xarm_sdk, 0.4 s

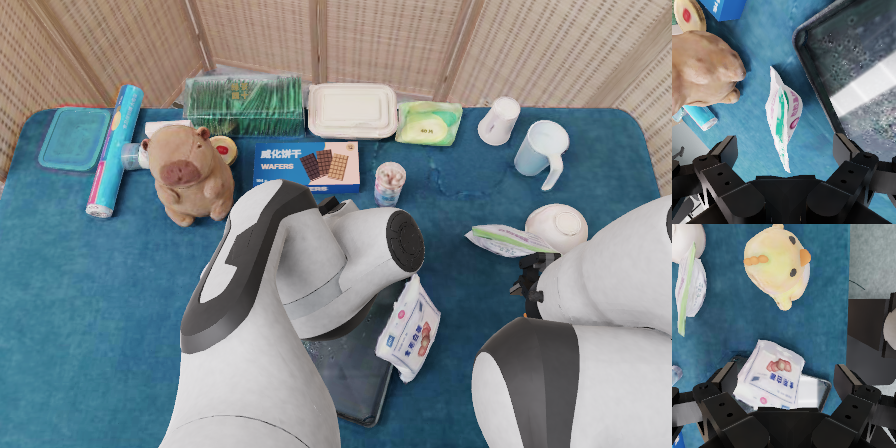R 329 -251 299, 0 -2 -100, -100 1 0, 85. L 446 101 141, 14 60 -79, -63 -57 -54, 85. Camera 233 -22 874, 36 1 -93, 5 -100 1
right.set_servo_cartesian([329.2, -250.6, 299.5, 179.8, -1.1, -90.4])
right.set_gripper_position(849)
left.set_servo_cartesian([446.1, 101.2, 141.1, -145.9, 17.1, -36.7])
left.set_gripper_position(847)

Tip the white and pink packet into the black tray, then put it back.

left.set_servo_cartesian([451.3, 126.7, 104.5, -144.8, 17.4, -35.6])
left.set_gripper_position(850)
